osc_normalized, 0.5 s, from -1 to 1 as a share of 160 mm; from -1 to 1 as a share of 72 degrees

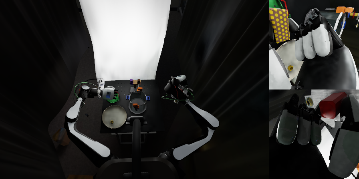R 451 -336 214, -4 -4 -100, -88 47 2, 26, tips 39 97 69, 43 48 76, 23 76 1, 39 72 -12, 53 71 -25. L 531 194 92, 22 -5 -97, -21 -98 0, 26, tips 33 -98 76, 36 -49 83, 15 -76 10, 30 -76 -4, 44 -76 -15. Camera -127 35 1157, 54 -3 -84, -4 -100 1

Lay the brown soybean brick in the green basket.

[0.000, 0.000, 0.000, 0.000, 0.000, 0.000, 1.00, 0.000, 0.000, 0.000, 0.000, 0.000, 0.000, 0.000, 0.000, 0.000, 0.000, 0.000, 0.000, 0.000, 0.000, 0.000, -0.015, -0.009, -0.106, -0.001, 0.001, -0.002, 0.66, 0.000, 0.000, 0.000, 0.000, 0.000, 0.000, 0.000, 0.000, 0.000, 0.000, 0.000, 0.000, 0.000, 0.000, 0.000]
